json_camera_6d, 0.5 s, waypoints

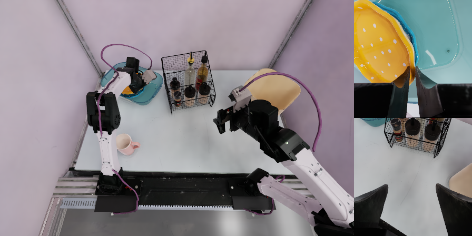R 188 -11 671, -41 -46 79, 88 -42 22, 85. L -236 -166 1002, 10 4 99, 56 82 -9, 8. Camera 849, -3 -51 -86
{"right": {"position": [0.188, -0.011, 0.671], "rotation": [-0.229, -0.783, -0.578, 0.882, -0.418, 0.217], "gripper": 0.085}, "left": {"position": [-0.236, -0.166, 1.002], "rotation": [0.821, -0.568, -0.056, 0.563, 0.822, -0.087], "gripper": 0.008}}

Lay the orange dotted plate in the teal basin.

{"right": {"position": [0.187, -0.009, 0.672], "rotation": [-0.235, -0.787, -0.570, 0.880, -0.422, 0.220], "gripper": 0.085}, "left": {"position": [-0.236, -0.161, 1.016], "rotation": [0.820, -0.569, -0.061, 0.566, 0.823, -0.060], "gripper": 0.000}}
